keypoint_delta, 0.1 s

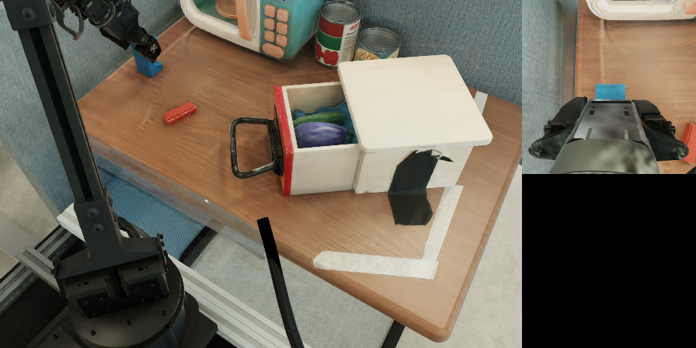R -184 452 589, 27 87 42, 84 0 -55, 48. Camera 504, 0 79 61, 100 0 0

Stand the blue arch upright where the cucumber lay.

R504506501538499477467499522
